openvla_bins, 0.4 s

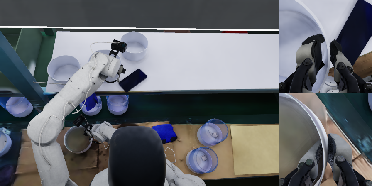R -347 233 1297, -61 7 79, 55 -68 48, 7. L -101 -121 1012, 13 -5 99, 93 34 -11, 9. Camera 1354, 7 -48 -88

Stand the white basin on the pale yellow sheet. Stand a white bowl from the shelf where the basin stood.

132 121 125 127 128 128 0 129 128 125 128 128 128 0
